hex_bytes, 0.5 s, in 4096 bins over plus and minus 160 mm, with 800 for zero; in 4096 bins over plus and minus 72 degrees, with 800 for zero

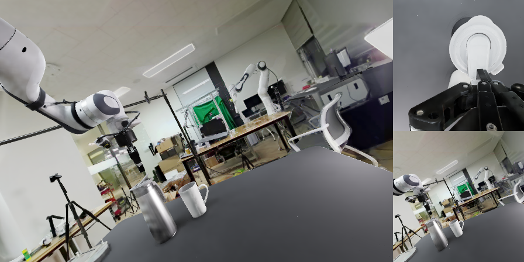R -275 42 645, 0 100 0, -40 0 92, 0. Camera 328, 0 0 100, 90 44 0

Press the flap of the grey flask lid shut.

8047FA927800800800FFF
